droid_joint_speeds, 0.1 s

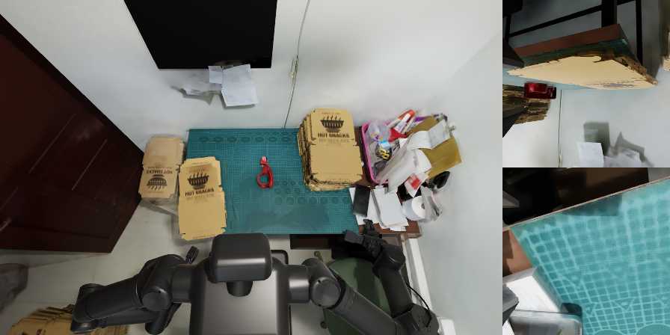R joints 66 -53 -31 -100 22 2 22, 201 -591 -10, 48 -13 -87, 84 -22 49, 87. L joints 46 69 -56 -123 130 -46 -63, 100 237 68, 91 -39 -13, 13 -4 99, 40. Camera 65 -36 1237, 36 1 -93, 0 -100 -1

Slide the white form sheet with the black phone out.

[0.31, 0.23, -0.18, 0.00, 0.10, -0.26, -0.17, 0.21, 0.00, 0.00, 0.00, 0.00, 0.00, 0.00, 0.00, 0.62]
